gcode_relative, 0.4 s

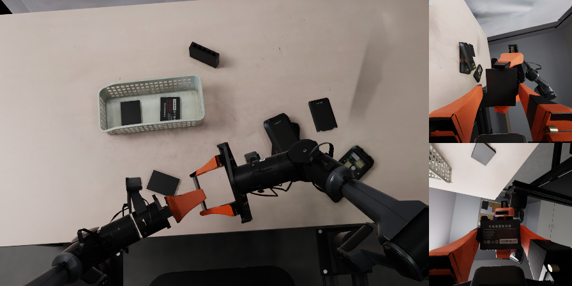R 141 25 215, -14 92 -36, -96 -21 -17, 72. L 135 42 213, 36 -93 -6, -15 -12 98, 67. Camera 2 17 1105, 26 -3 -96, -10 -99 0

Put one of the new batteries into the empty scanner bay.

T1 G91 G1 X2.7 Y-22.1 Z5.2 A-0.5 B-0.5 C0.2 S52.0
T2 G91 G1 X-2.2 Y13.0 Z0.3 A0.0 B0.1 C0.2 S68.3
